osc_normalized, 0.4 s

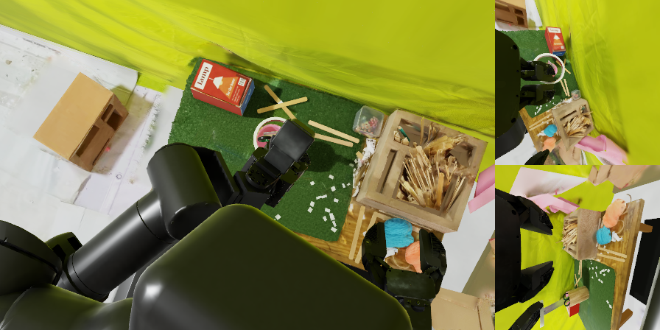R 261 -218 205, 80 14 -58, -18 98 0, 67. L 320 19 238, 55 -19 -82, -31 -95 1, 7. Camera 138 35 1212, 13 5 -99, 34 -94 0

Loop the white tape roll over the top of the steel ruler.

[0.000, 0.000, 0.000, 0.000, 0.000, 0.000, -0.65, 0.036, 0.010, -0.243, 0.009, 0.003, -0.005, 1.00]
